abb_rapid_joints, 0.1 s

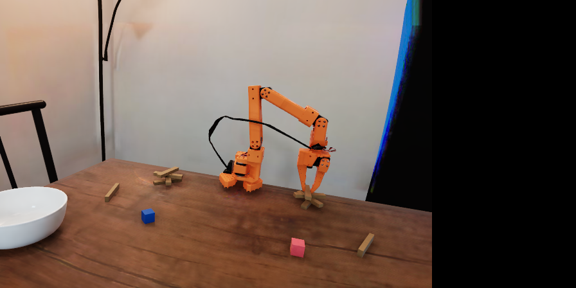R joints -89 -9 34 65 5, 6 172 40, 2 -1 -100, 1 -100 1, 11. Camera 635 88 275, -94 -23 -24, -26 96 8
MoveAbsJ [-89.4,-8.6,33.7,64.5,5.0], vmax, fine, tool0;
g_MoveTo 11.3;

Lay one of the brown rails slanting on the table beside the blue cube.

MoveAbsJ [-79.6,-8.3,28.5,68.7,9.0], vmax, fine, tool0;
g_MoveTo 0.0;
